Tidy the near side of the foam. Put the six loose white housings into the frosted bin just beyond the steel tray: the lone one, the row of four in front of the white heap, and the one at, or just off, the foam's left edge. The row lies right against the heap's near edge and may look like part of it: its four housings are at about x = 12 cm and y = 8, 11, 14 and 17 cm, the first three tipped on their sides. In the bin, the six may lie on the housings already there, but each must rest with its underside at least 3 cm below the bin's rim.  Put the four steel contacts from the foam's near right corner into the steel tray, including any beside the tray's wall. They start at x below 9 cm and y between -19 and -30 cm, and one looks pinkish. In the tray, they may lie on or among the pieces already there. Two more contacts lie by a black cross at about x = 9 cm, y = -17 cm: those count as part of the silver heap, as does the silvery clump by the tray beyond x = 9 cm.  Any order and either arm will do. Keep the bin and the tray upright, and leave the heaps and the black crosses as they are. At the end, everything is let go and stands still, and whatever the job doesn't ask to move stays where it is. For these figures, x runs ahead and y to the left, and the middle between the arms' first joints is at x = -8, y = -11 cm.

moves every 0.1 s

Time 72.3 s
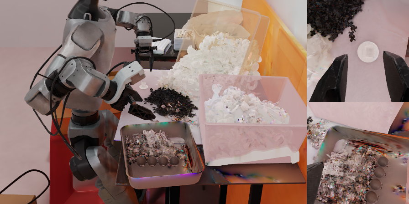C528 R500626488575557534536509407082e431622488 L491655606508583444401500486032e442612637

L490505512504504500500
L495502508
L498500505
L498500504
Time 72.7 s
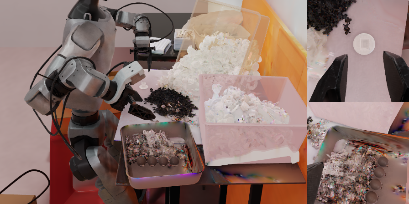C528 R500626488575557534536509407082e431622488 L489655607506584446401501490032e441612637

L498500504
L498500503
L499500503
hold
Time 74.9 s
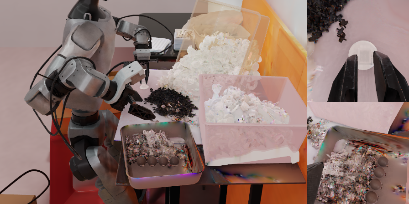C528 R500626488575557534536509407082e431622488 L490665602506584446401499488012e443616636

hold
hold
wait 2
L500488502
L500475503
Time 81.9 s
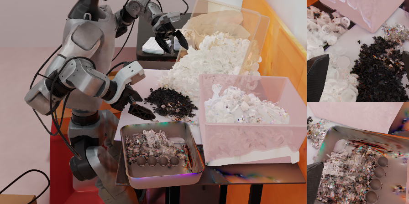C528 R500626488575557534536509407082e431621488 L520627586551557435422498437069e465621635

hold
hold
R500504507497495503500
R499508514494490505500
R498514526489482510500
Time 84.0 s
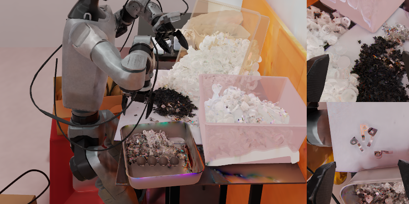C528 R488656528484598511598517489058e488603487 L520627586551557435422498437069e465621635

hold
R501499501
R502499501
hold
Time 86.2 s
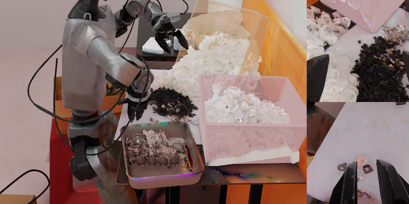C528 R485664536484595527588501548016e484599483 L520627586551557435422498437069e465621635

hold
hold
hold
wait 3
R500502499
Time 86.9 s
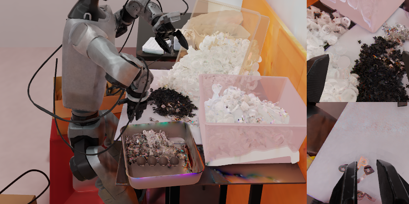C528 R484664536484595527588501548016e484599483 L520627586551557435422498437069e465621635

R500505499
R500508499
R501510499
R501510499
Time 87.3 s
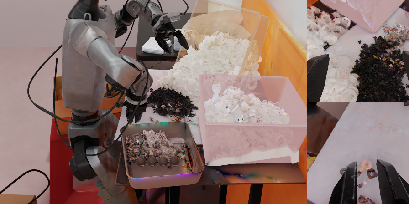C528 R484666536483595527587502548016e484600483 L520627586551557435422498437069e465621635

R502510499
R502510499
R501509499
R501506499
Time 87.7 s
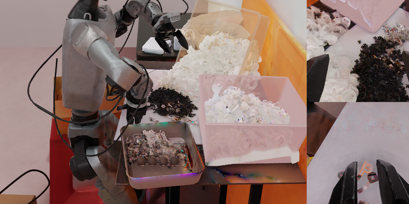C528 R484668536483595527587502549016e484602484 L520627586551557435422498437069e465621635

R501505499
R501503499
R501501499
R501500499
R501499499
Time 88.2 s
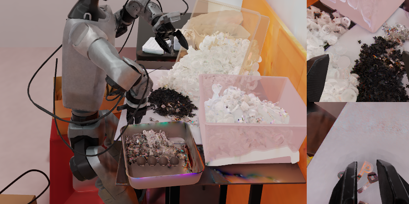C528 R484668536483595527587502549016e484602484 L520627586551557435422498437069e465621635

hold
R502500499
R502500499500502500483
R502501499500502500483
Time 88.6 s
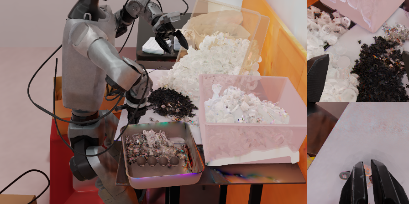C528 R484668536483595527587502549003e484602483 L520627586551557435422498437069e465621635

R503501499500502499495
hold
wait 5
R500501499
R500500500
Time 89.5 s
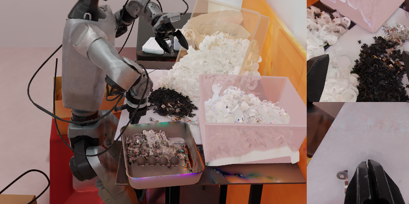C528 R484668536484595528588501548000e484602483 L520627586551557435422498437069e465621635

hold
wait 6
R500495499499503500516
R500490498499507499516
R500487498498510499522
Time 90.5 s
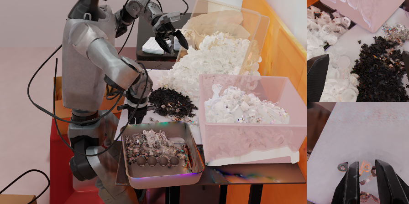C528 R485667534487596526591501542017e483601483 L520627586551557435422498437069e465621635

R498486502499511499512
R498488502499511499513
R498490501499510499508
R498493501500505500500
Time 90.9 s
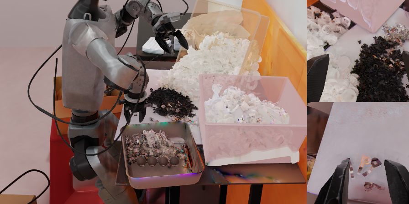C528 R486664533492597524595501530032e483600483 L520627586551557435422498437069e465621635

R498496502
R498498504
R498498504
R498498504
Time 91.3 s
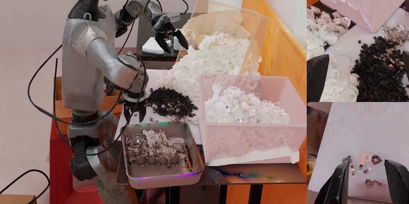C528 R486664533492597524596501527032e483600482 L520627586551557435422498437069e465621635

R498498504
R498498504
R499499502
hold
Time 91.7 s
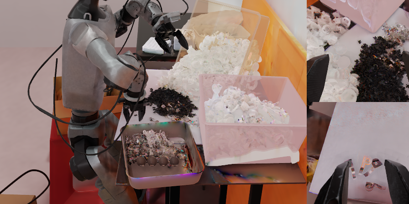C528 R485663534491596525596501528032e483600482 L520627586551557435422498437069e465621635

hold
hold
hold
R495502495502493501490
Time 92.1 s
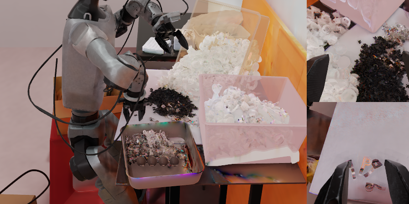C528 R485663534491596526596501529030e482600482 L520627586551557435422498437069e465621635

R490503491503485502490
R490504490504482501487
R489504492504483501491
R493503495502490501495
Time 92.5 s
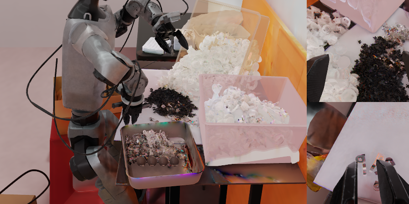C528 R482664531485595528589501545016e478596480 L520627586551557435422498437069e465621635

R496502498501495501500
R498501499
hold
hold
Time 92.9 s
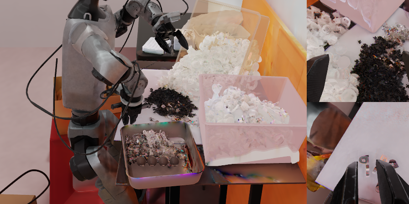C528 R481664530484595528588501548015e477595479 L520627586551557435422498437069e465621635

hold
hold
hold
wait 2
R500504500
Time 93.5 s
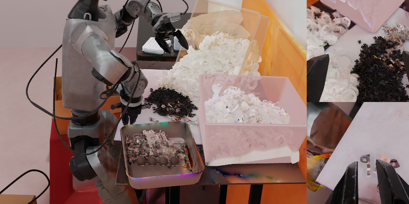C528 R481664530483595527588502548015e477596479 L520627586551557435422498437069e465621635

R500508500
R501510500
R501509500
R501506500
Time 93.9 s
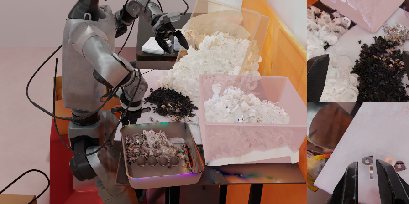C528 R480667530483595527588502547015e478597480 L520627586551557435422498437069e465621635

R501503500
R500500501
hold
hold
hold
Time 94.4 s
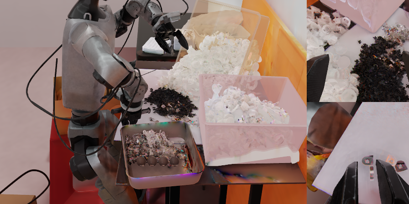C528 R481668529483595527588502548015e478598480 L520627586551557435422498437069e465621635

hold
hold
hold
R500502501
R500502500
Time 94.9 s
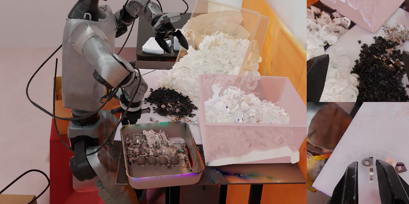C528 R480668530483595527588502548015e478598480 L520627586551557435422498437069e465621635

hold
R502501499
R501507499
R501509499
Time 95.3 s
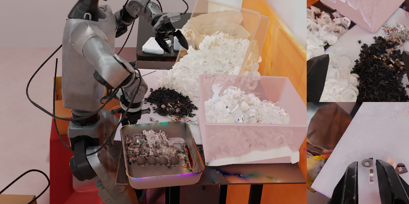C528 R480668530483595527588502548015e478598480 L520627586551557435422498437069e465621635

R501507499
R501504499
R501502500500501499485
R501500500500501499485
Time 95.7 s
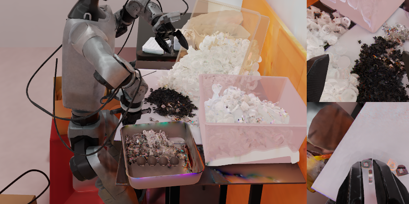C528 R480668530482594527587502549009e478598480 L520627586551557435422498437069e465621635

R501498499500501499491
R501498499499501499491
R500498499500501500491
hold
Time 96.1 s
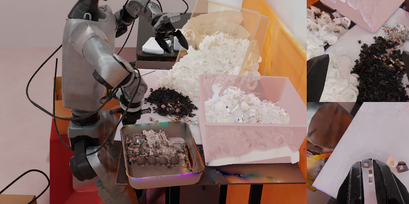C528 R480668530483595527588502548009e478598480 L520627586551557435422498437069e465621635

R501501500
R501503500
R501504500
R500500500
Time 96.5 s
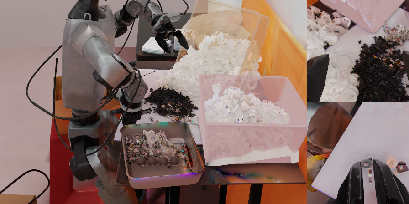C528 R481668529483595527588502548009e478598480 L520627586551557435422498437069e465621635

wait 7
R500489502
R500477503
R500465504498507503491
R498460504497513506491
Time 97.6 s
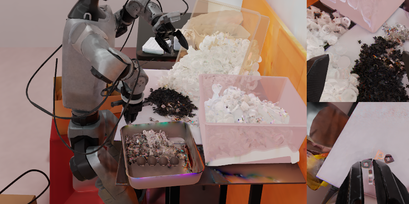C528 R482660530485595527590501544009e476593479 L520627586551557435422498437069e465621635

R503468490496518508491
R506478476495522510491
R510492465494523508491
R520498461492522502491
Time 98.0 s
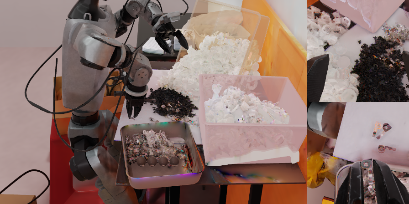C528 R486653521484596524598511519009e470585478 L520627586551557435422498437069e465621635

R521505465490518496491
R520508469488516493491
R515512478489511494491
R511514484492508495491
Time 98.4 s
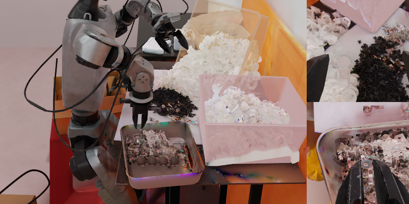C528 R492657512493599515600507501009e468585478 L520627586551557435422498437069e465621635

R507515491495504497491
R506515493497503497491
R505509496498502498524
R504504496499501499524
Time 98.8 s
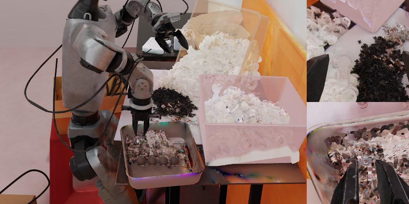C528 R492661511495599512600505498022e471587478 L520627586551557435422498437069e465621635

R504500497499500499518
R503500498
R503500498
R503500498
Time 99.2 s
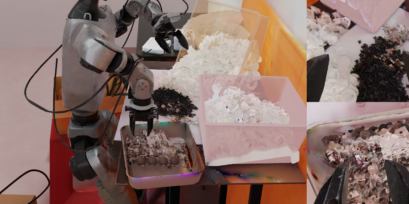C528 R493661510496599512600505498032e471587478 L520627586551557435422498437069e465621635

R502500499
hold
hold
hold
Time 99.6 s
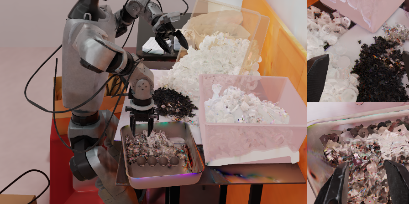C528 R493661510496599512600505498032e471587478 L520627586551557435422498437069e465621635

hold
R501490502
R501480504501500501500
R498477517503499504500
R494481529505499507500
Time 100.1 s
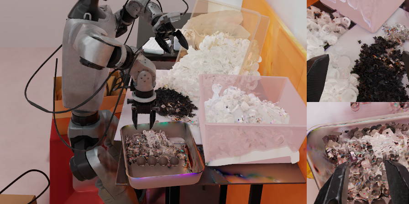C528 R494655514495599513600505500032e473586480 L520627586551557435422498437069e465621635

R493490539497498504500
R493495541489498501500
R491505532480497498500
R491510516474499496500
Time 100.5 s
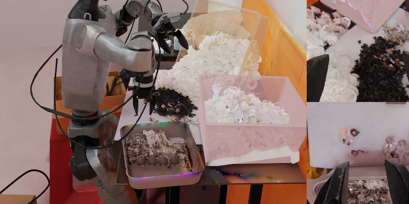C528 R494656531498600503600502507032e493593492 L520627586551557435422498437069e465621635

R491518499475499497500
R493526487477502498500
R492529480485505501500
R496521486492503500500
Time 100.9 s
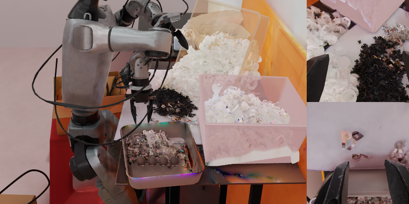C528 R492664529502598481600500508032e504591509 L520627586551557435422498437069e465621635

R499511490497503500500e501502502
R501504496e501497503
R501501498
R498500499
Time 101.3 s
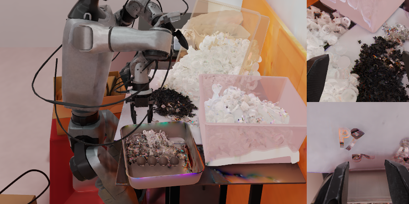C528 R493666528502598480600499506032e504592510 L520627586551557435422498437069e465621635

hold
R499499499
hold
R499503498
